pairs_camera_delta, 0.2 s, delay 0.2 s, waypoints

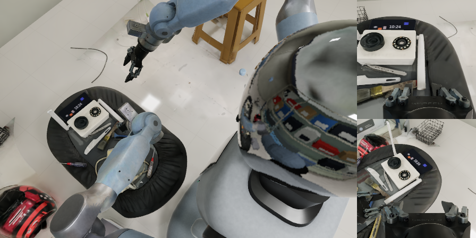R -211 -182 1013, -56 44 70, -17 -89 43, 80. L -244 6 1103, -47 -6 88, 68 -66 32, 39. Camera 1030, 0 -43 -90

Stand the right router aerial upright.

R: position x=-1 y=+0 z=+0 rotation rx=+0.0 ry=+0.1 rz=-0.1 grip=+1 | L: position x=-6 y=+1 z=+10 rotation rx=-0.2 ry=-0.3 rz=-0.6 grip=-26
